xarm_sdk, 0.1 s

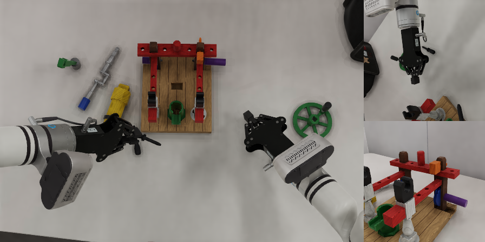R 402 -92 52, 69 57 -44, 64 -77 0, 0. L 316 118 153, 31 -65 -69, -61 42 -67, 11. Camera 105 10 1018, 27 3 -96, 10 -99 0
right.set_servo_cartesian([401.9, -92.4, 52.2, 179.9, -64.0, 39.7])
right.set_gripper_position(0)
left.set_servo_cartesian([315.8, 118.5, 152.7, -135.8, -15.7, -139.1])
left.set_gripper_position(147)

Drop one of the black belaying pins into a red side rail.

right.set_servo_cartesian([401.8, -92.3, 52.1, 180.1, -64.0, 39.4])
left.set_servo_cartesian([338.7, 103.7, 167.1, -134.7, -5.5, -150.3])
left.set_gripper_position(0)
